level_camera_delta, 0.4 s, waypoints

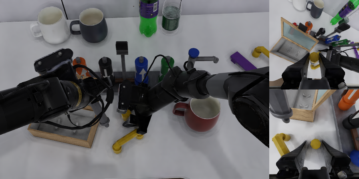R -31 703 324, -56 83 1, 4 1 100, 43. L -117 548 311, 12 85 51, 92 -29 26, 27. Camera 719, -1 86 51, 100 2 0

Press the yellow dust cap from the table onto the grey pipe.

R498496504501500501470 L500500500500500501486
